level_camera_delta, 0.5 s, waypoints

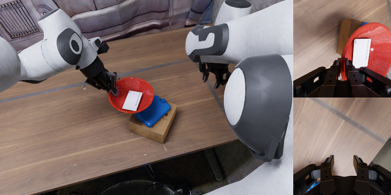R 247 685 566, 1 100 -1, 73 -1 -69, 40. L -129 680 518, 43 90 -12, 87 -45 -22, 9. Camera 889, 0 81 58, 100 0 0

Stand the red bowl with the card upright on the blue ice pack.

R500500500500500500501 L557503502501498499491
